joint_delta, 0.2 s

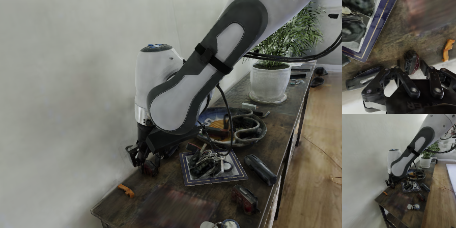R joints 0 55 4 -85 -9 152 29, 751 47 21, 19 0 -98, 33 94 6, 51. Camera 379 434 431, 53 -73 -42, -83 -56 -7

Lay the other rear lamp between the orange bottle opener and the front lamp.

R500500500500498500500500
